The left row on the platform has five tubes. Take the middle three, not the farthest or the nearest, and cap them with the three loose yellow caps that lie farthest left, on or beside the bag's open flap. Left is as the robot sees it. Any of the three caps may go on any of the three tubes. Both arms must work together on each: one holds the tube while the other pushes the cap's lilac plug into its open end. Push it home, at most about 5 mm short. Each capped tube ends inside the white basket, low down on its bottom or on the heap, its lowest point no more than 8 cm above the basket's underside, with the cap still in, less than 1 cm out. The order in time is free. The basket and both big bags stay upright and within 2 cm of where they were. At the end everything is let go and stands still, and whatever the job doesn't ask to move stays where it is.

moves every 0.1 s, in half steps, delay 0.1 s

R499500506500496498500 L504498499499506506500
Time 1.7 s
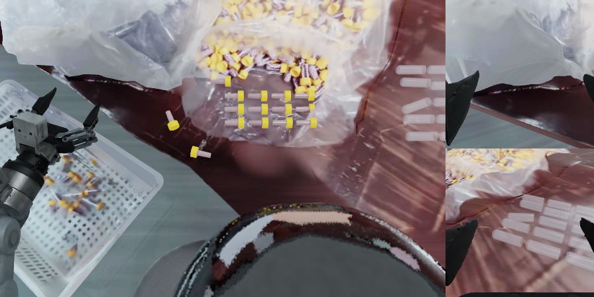C573 R623664302464526590593500537092e601660160 L429666332529528591595498470093e406666174

R496500511499492494500 L510498498500512510500
R494504522498484490500 L514502497499522518500
R491506526498480488500 L518506497498528523500e430432519
R493508530498480488500 L516506499499530525500e428428526
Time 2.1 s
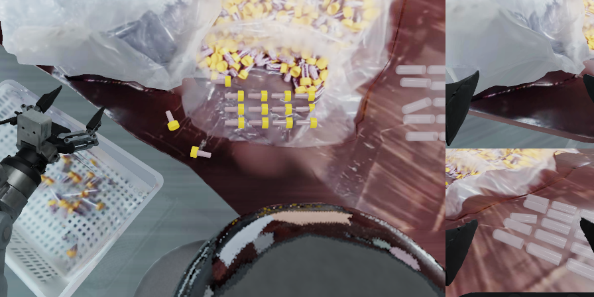C573 R621664304460528587590496543092e606659162 L432665332536530588592505461093e401663175

R493510530495480487500 L520510496499530525500
R493512530495482487500 L516508497499528525500
R493510530495482487500 L518508497499528525500
R493512528495482485500 L518506499499530525500
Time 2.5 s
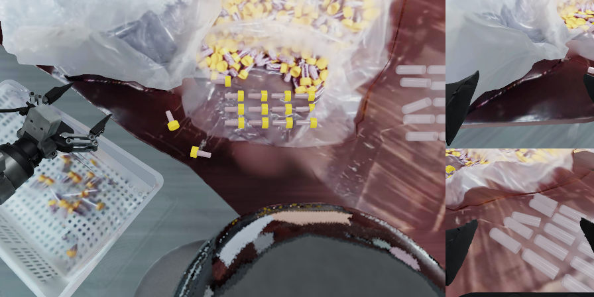C573 R619666311450536579581488557092e619654171 L438666331550540577577522440093e388650183

R493508530495480485500 L520508496499530525500
R491510528495482485491 L518508499501530524492
R493510530495484483491 L520508498499530525492
R491510528493482483486 L518506499499528525488
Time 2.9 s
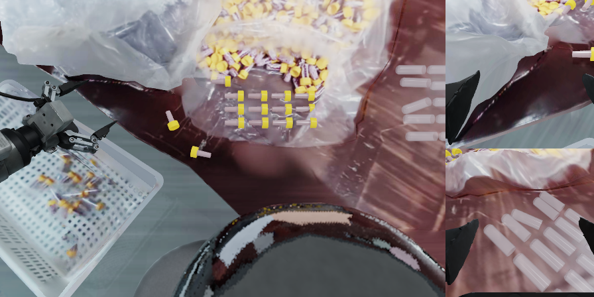C573 R617668317445544571571482568088e629649180 L443668330558550565556533424089e379641192

R492508530493482483490 L518504499501530524492
R493510530493484483487 L518506499501530524489
R493510528493484483491e540450547 L518504499499530525492
R493510528493484483487e538446550 L520504498499530525489
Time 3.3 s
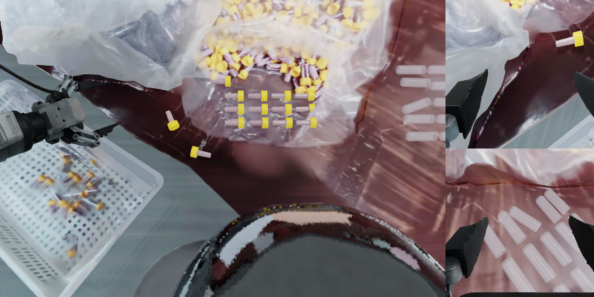C573 R616670322443553562561478576075e637642188 L448669329561559553535540415079e374633202

R495510527491486483491 L518502501501530524493
R495510527491486483488 L520504498501530524489
R493512526491486483491 L520504500501530524492
R493512526490486481487 L520504498501530524489
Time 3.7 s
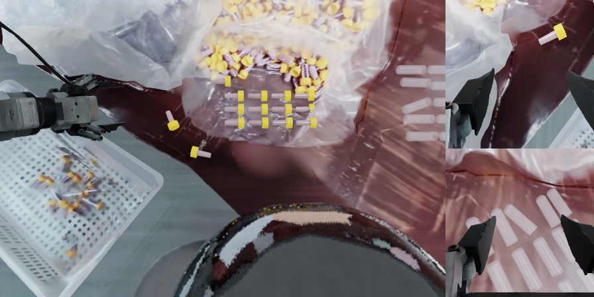C573 R614671328444565552548475584059e644631200 L453671328559572537504543410065e370621217

R493510526488486482491 L518504499499530525493
R493508526488486482487 L520504498499530525490
R495510525488486482491 L518504501501530524492
R494510523488488482487 L520504498501530524489
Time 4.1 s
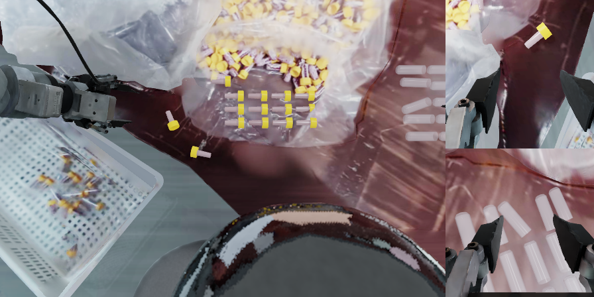C573 R612673333447574542537476589047e648624211 L458672327553581526480541411056e369611230

R495510525488488482491 L520504500501530524492
R493510526487488484487 L520504498501530524489
R495510525486488482491 L518506499499530525492
R494510523486488482493 L520508498499530525494
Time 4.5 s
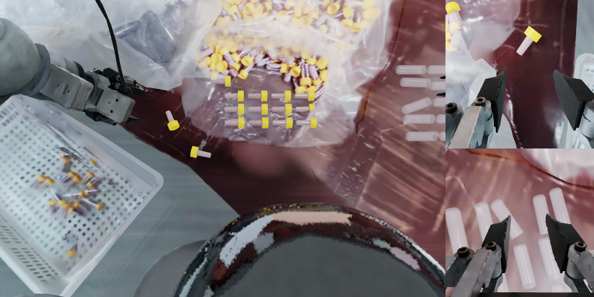C573 R610674338454583531526479594033e649614225 L462673326542589515454536419043e373600244

R494510523486488482500 L520508498499530525500
R494510523486490482500 L520508496499532525500
R494510523486490482500 L518508501501532524500
R494510523484490483500 L518510501501530524500
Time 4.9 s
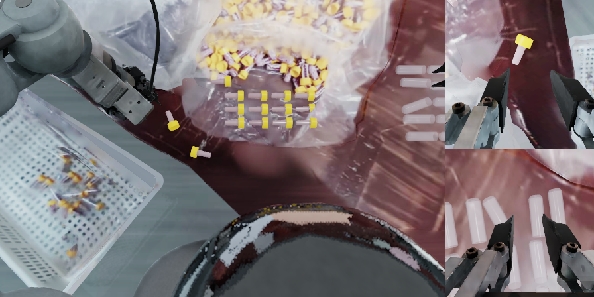C573 R608676344464591518514486598026e647604241 L467675325526596506429523434038e381588260

R494510523484490483500 L518512499499530525500
R496512523485490485500 L518514497499530525500
R496516521485490485500 L516514499499530525500e567450554
R499522515490494490500e471466548 L514520499499520516500e554460537
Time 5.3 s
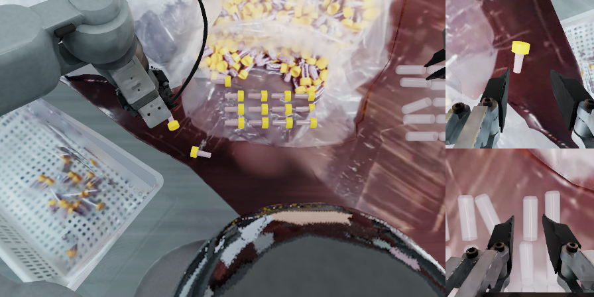C573 R606678348474596505505496600026e642597255 L470678324509600501413508451038e392580271

R500524508e482474524 L507520503502510508500
R507522503 L502520500501504504500
R500518502 L506518497499504504500
R498516502 L503516495e520488510
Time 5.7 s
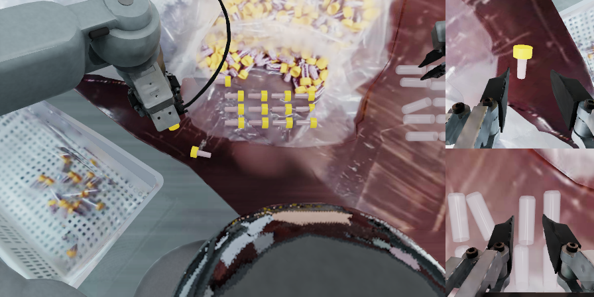C573 R606682350477597502503499600026e638593261 L472682324503600501409503458038e398576276

R498514500 L502514498498504502500e518486507
R498514500e491484508 L502510500
R498514502e489480508 L504510501500502502500
R504510501 L502512500501502504500
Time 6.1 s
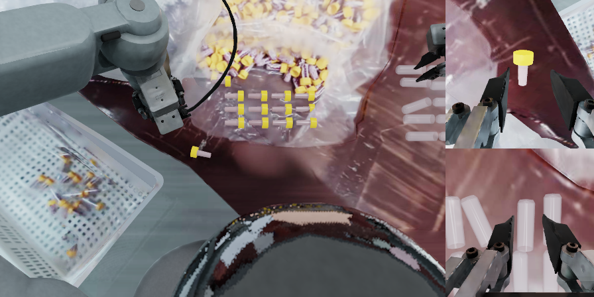C573 R605685350476597502503499600026e637593261 L473684323501600500408501460038e401574278

R502506502 L502508498
L502504498
hold
hold
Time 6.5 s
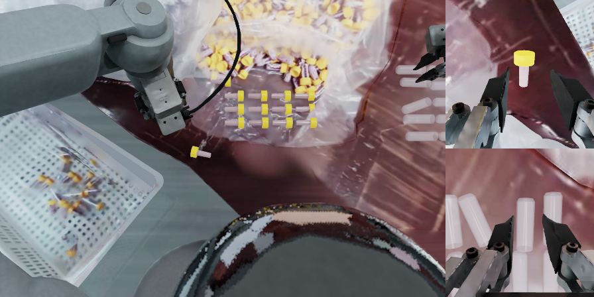C573 R605686350477597502503499600026e637592262 L473686324500600501408500461038e403574279

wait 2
R504506497 L502508498
R506512497 L506514497
R507520497 L506522497
R506524497500502500500 L504524497
R506522497 L502522498
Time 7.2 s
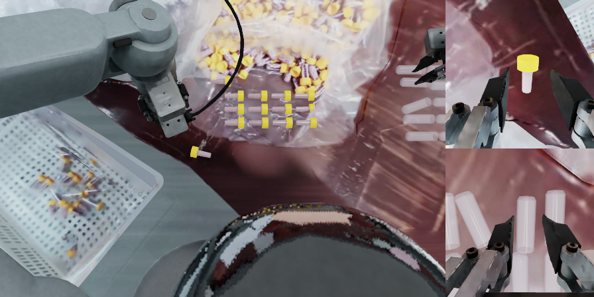C573 R606688350477597502503499600026e637592262 L474688323500600501408500461038e403575281

R503514495e493488505 L502512498
R501510496e491484508 L500510500
R502510498 L500510500
R500512498 L500512498
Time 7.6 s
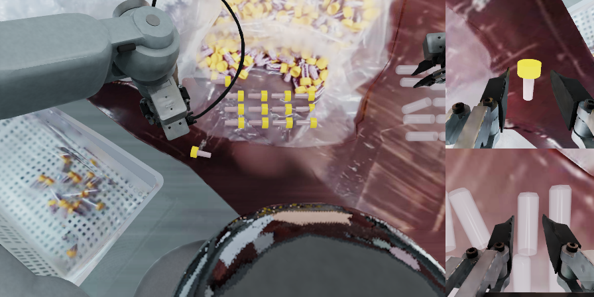C573 R607692350477597502504499600026e636591263 L474692323500600501408500461038e404576282

R498512498 L500512500
R498512498 L500514500
R500510498 L500510500
R500506498498500498473 L500506500500500500462
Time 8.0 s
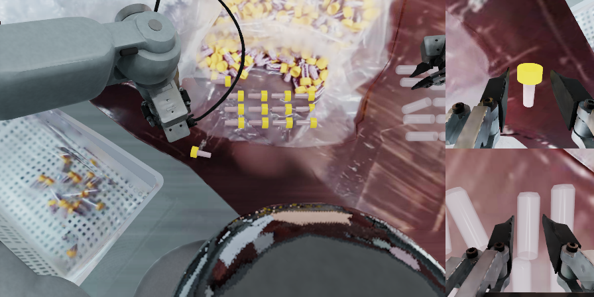C573 R607694350477597502504499600026e636591263 L474694323500600500408500461038e404577283

R500502500498500498473 L500502500500500500462
R500500500500500500481 L498500500500500500472
R502500500500502500481 L500500500500500500479
R500500498500502500481e498492500 L500500500500500500479
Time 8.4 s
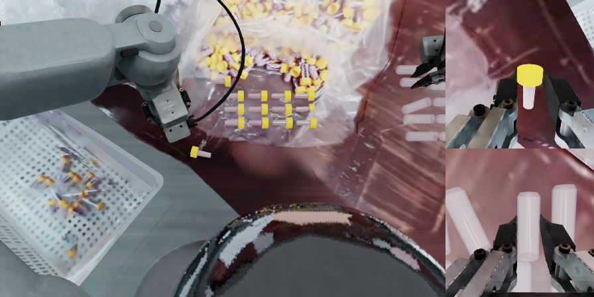C573 R607694350477597502504499600020e636591264 L474694323500600500408500461022e404577283

L498500500500500500479
hold
hold
hold
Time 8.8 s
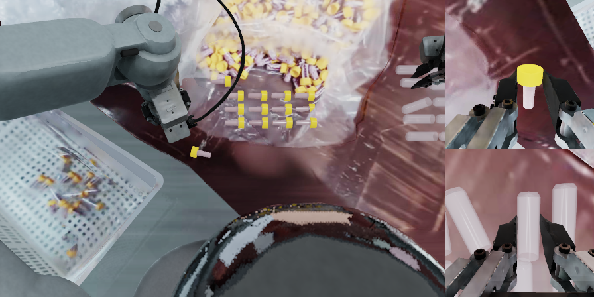C573 R607694350477597502505499600020e635590264 L474694323500600500408500461022e404577283

R494478499 L500488500
R490456500 L500474502
R468440504500506510490 L507462503504506497490
R452438505498512521490 L509458506509512496490
R450450504495516527490 L511462504512516498490
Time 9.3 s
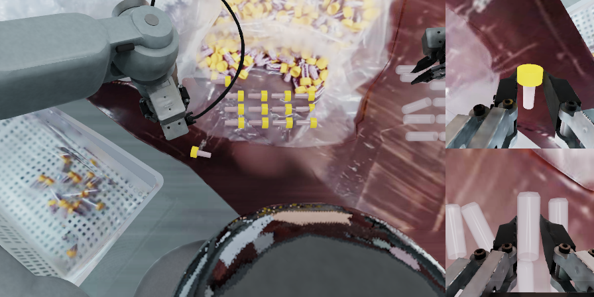C573 R602686349472596501508501600020e636589263 L475689323501600502407501463022e403575281

R452460505495520529490 L513466502512516498490
R452470505493520530490e505502493 L516468501511518496490
R450472504494520532490e505504493 L519470503513518495490
R452476505493520530490 L521472504514518497490
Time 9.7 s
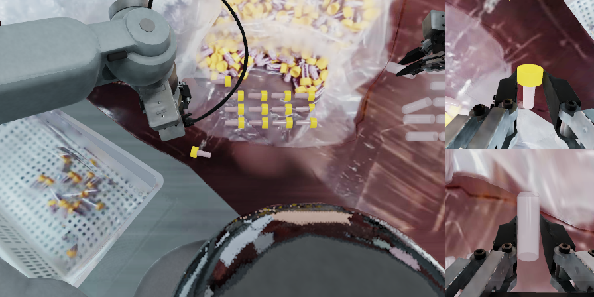C573 R590678350452587502519509598020e637590261 L477683324503599510403506475022e401573277

R450476504493520530490 L523472502512518498490
R445478502493520530490 L525474505511518496490
R445480500493520530490 L528476507511518496490
R443482501493518530490 L527480505512516498490
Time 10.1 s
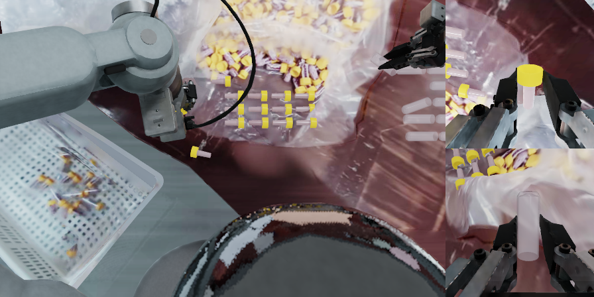C573 R579672351434575507531519593020e639593258 L481678325507598518401509488022e400571274

R441482501494518532490 L529480505512516498490
R441482501494520532490 L531482504511518496490
R443484499492520530490 L532484506513518495490
R440482497492518530490 L530486507514518497490
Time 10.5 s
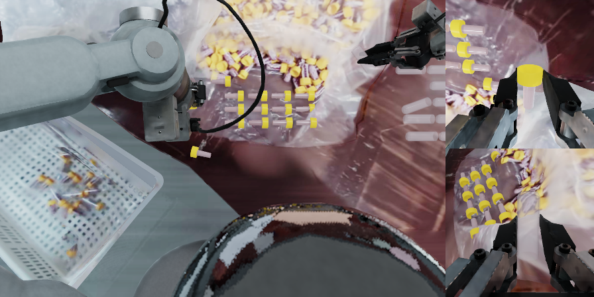C573 R567668351420558515538531587020e642598255 L486675327512596526401512501022e400571274

R440482497493518530490 L532486506512518498490
R440484497494518532490 L534486506512518498490
R440484497492516532490 L534488506512518498490
R440484497492518530490 L533492504509518496490
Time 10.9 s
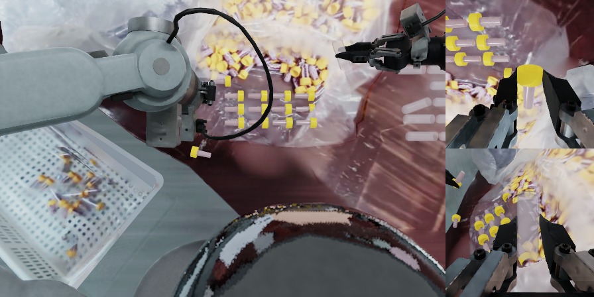C573 R555664352411540524541544580020e644603252 L492672329517593533402513514022e400571274

R441484499493518530490 L531494504509518496490
R438484496494516532490 L532494506512518498490
R438486498492518530490 L534492506512518498490
R440484497492518530490 L534494506512518498490
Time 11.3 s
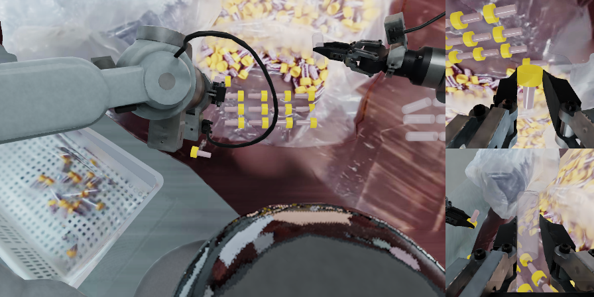C573 R545660353409522534540555573020e644606251 L497671330522590537404513526022e400571275

R438482496492518532490 L532494506511518496490
R438486496492518532490 L531494504509518496490
R436486494492516530490 L532494506510516498490
R460494493495508517490 L521496504506510499490
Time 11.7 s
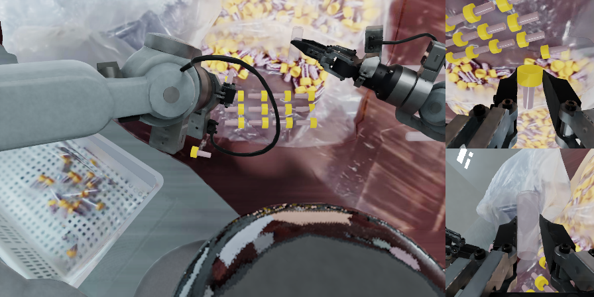C573 R533656354412503547536568564020e644609253 L503670332529586542409512539022e400573276

R464494493497506515490 L519496503506510497490
R466490502496512519490 L520494506507510497490
R458494494493508518490 L517496505506510499490
R475498495496504511490 L513496502504506499490
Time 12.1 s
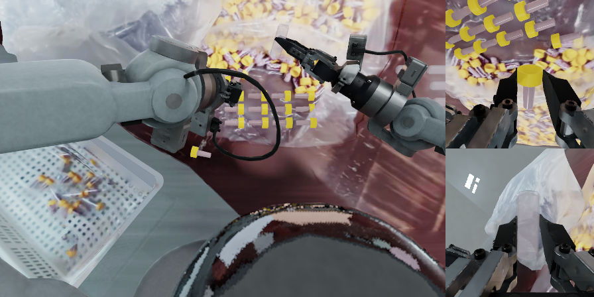C573 R525654354416492554531574559020e642612258 L507669334534583544412511547022e400573277

R481498496498506509490 L511496504504506499490
R481498497498506509490 L511494506504506499490
R478500494496504509490 L509494504504506499490
R483498497498504509490 L509494504
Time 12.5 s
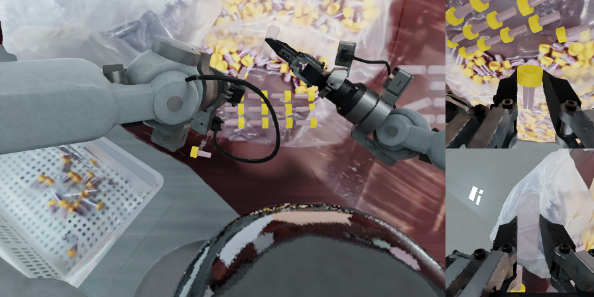C573 R520653353420487558527578556020e640614262 L509668334536582545415509552022e401574277

R485500497497504507490 L507496503502504498490
R487500496497504507490 L507496505
R487500496497504507490 L505494505504502499490
R485500497499504506490 L507494505504504499490
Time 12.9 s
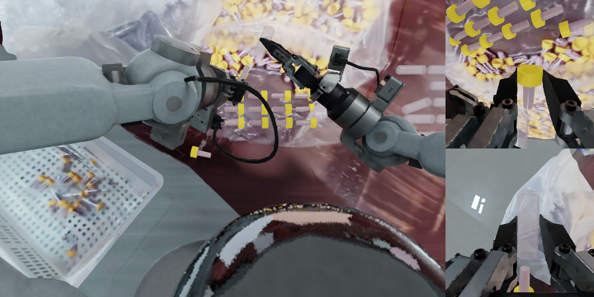C573 R518653353422483561525580554020e639616265 L510668335538581545416509554022e400574277

R491500498 L508496500
R496502499 L504498499
hold
hold
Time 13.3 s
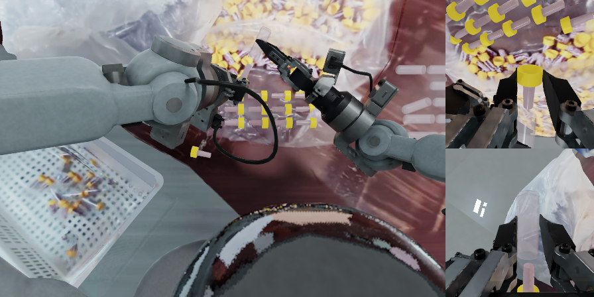C573 R516653352424482562524581554020e638617266 L510667335539580546417509555022e400574278

hold
L505494507
L506488511
L512480520
L518474529
L519470535
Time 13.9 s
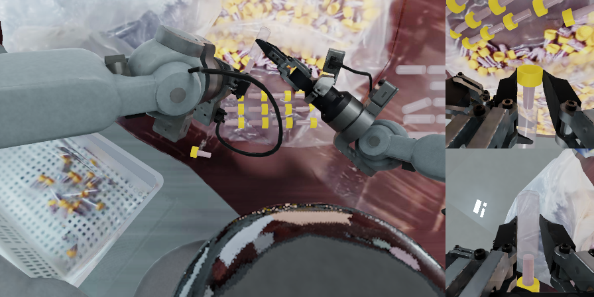C573 R516653352424482562524581554020e638617266 L512665338539581545417509555022e402573278

L519470533
L510480520
L504490511
L503492506
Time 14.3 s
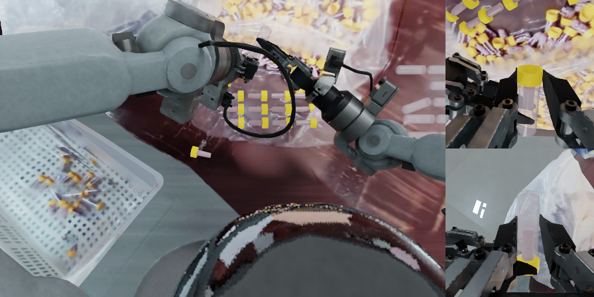C573 R517653352424482562524581554020e638617266 L515661342539581545417509555022e405572280

L503496504
L501496504
L500496502
L500496502
L500496502
L500496502
L500496502
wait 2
R500502498498498500514
R500502498498498500512
R500502498500500500510
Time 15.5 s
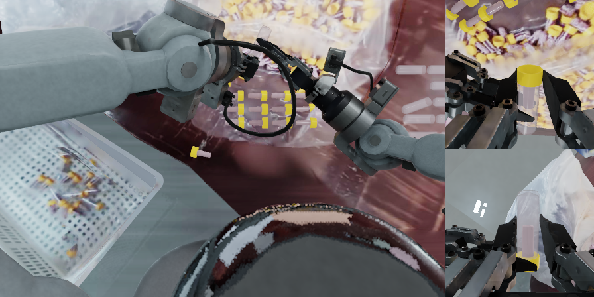C573 R516653352423482562524581553025e638617266 L515660343539580546417509555022e405572280

R503496504 L497508496
R521502492 L478508500
R539508482 L456504504
R550516484503496495500 L436502498496494501490
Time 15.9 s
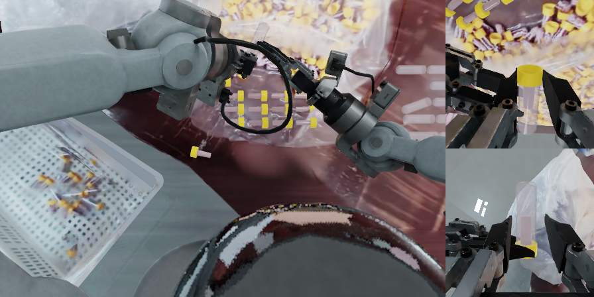C573 R518653350423482561524581554031e639617264 L512660344539580546417508555022e403572278

R547516489506492491500 L432500487494490501490
R551514500508494488500 L431502483492490502490e462498452
R543512502510490486500 L435504478492488500490e466496450
R537510503511488484500 L434506472492484500490
